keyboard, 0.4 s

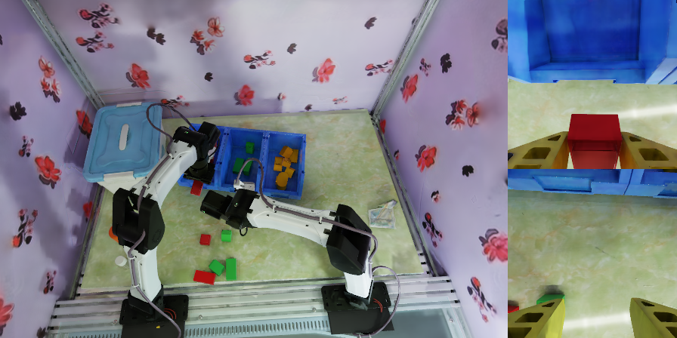R -42 826 347, 3 90 43, 100 0 -7, 43. L -198 823 475, -16 98 13, 96 19 -20, 31. Camera 953, -1 85 53, 100 2 0

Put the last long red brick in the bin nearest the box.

R> a55 f38 s51 k1 q4 l1 L> a8 f20 w47 i2 q1 x31
